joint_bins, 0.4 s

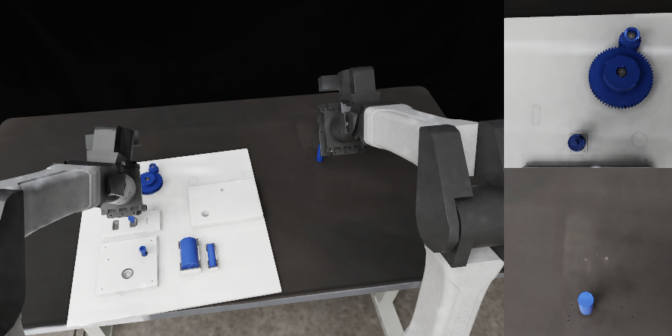R joints 0 106 75 -14 0 0, 473 -252 95, 70 0 -71, -1 -100 -1, 36. L joints -13 102 63 -15 -11 -11, 403 181 50, 60 5 -80, 3 -100 -4, 9. Camera -117 0 707, 68 -9 -73, -14 -99 -1

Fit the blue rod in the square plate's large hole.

128 169 174 126 127 128 141 127 127 112 144 129 127 0
